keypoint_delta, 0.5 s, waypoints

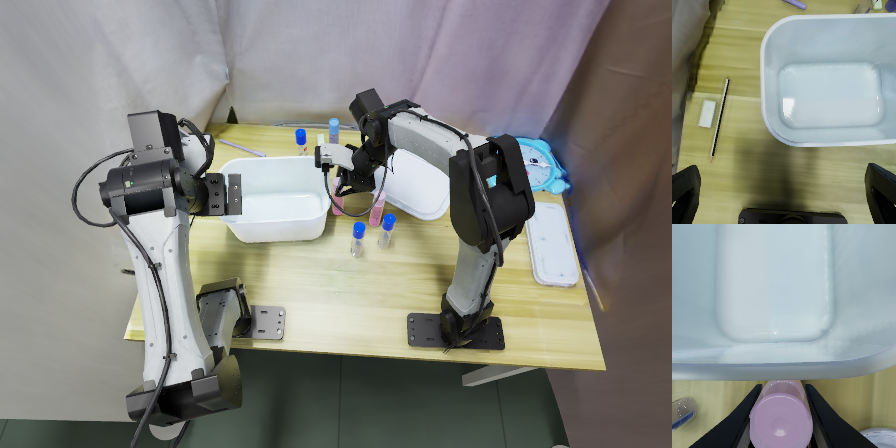R 20 731 478, -50 86 -7, -6 5 100, 26. L -219 581 359, -2 87 50, 100 0 4, 98. Camera 833, 1 88 47, 100 -2 0

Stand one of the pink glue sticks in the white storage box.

R507349489482496539489488518 L500500500500500500500500500
